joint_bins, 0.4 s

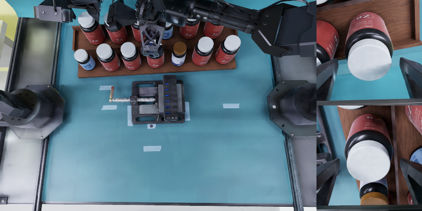R joints -21 40 -39 -1 90 -16, 195 30 131, -1 -1 -100, 100 -10 -1, 70. L joints 52 0 13 -1 77 150, 273 248 171, -1 1 -100, 15 99 1, 70. Camera -133 4 676, 22 3 -97, -1 -100 -3

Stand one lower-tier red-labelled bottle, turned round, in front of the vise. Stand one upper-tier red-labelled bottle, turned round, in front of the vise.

129 129 130 128 126 129 253 128 128 128 128 128 128 255
